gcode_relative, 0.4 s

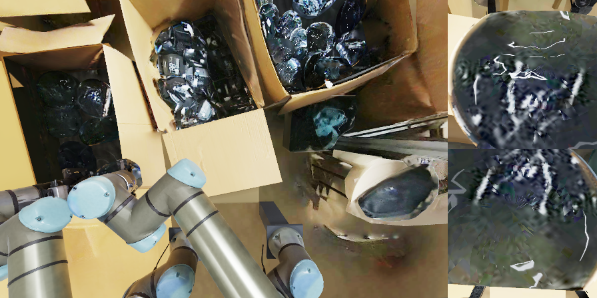R 355 375 466, -14 25 -96, 99 11 -11, 64. L 336 490 469, -7 -40 -91, -97 -19 15, 61. Camera 530 49 1089, -13 -1 -99, -3 -100 1

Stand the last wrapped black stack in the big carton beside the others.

T1 G91 G1 X3.8 Y23.5 Z-0.4 A0.0 B0.0 C0.0 S63.7
T2 G91 G1 X3.7 Y23.5 Z-0.8 A0.0 B0.0 C0.0 S60.4
